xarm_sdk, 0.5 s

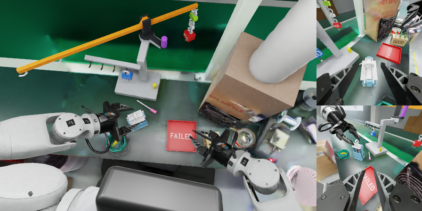R 238 -96 157, 40 75 -53, 88 -47 0, 27. L 268 132 133, 46 -64 -62, -81 -58 0, 63. Camera 107 6 907, 27 5 -96, 20 -98 0
right.set_servo_cartesian([237.7, -96.0, 156.9, -179.9, -58.1, 61.9])
right.set_gripper_position(275)
left.set_servo_cartesian([267.6, 131.9, 133.1, -179.9, -51.7, -54.7])
left.set_gripper_position(653)

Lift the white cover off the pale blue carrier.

right.set_servo_cartesian([237.0, -95.7, 156.5, -179.8, -58.0, 61.8])
right.set_gripper_position(277)
left.set_servo_cartesian([268.7, 131.6, 66.4, -179.9, -51.7, -54.8])
left.set_gripper_position(660)
